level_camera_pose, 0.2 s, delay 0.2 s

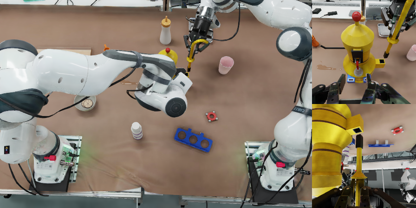R 163 907 699, -34 39 -86, 93 -1 -37, 13. L 51 932 564, -3 70 71, 100 1 4, 46. Camera 1158, -1 90 44, 100 1 0
R541727425466539414593499463013 L513733391497570571600501504046

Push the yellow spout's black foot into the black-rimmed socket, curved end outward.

R540728425465537414593499462001
